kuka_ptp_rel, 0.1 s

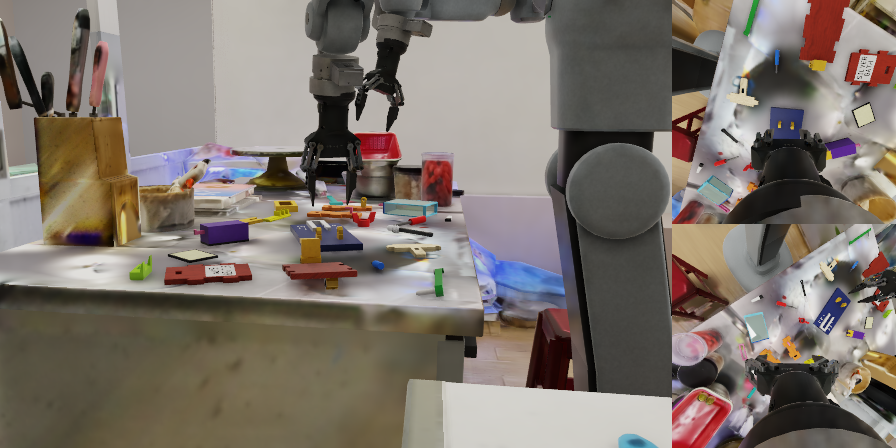R joints -148 -13 109 113 -5 20 -71, 418 -316 202, 19 17 -97, 55 80 25, 102. L joints 134 71 -66 -99 69 -35 -2, 450 43 83, 6 -16 -99, 90 43 -1, 60. Camera 256 1110 236, 17 -97 -18, -99 -17 0

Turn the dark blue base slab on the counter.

L: PTP_REL {A1 0.14, A2 0.24, A3 0.44, A4 0.23, A5 1.01, A6 0.71, A7 -0.83}
L: GRIP(60.0)
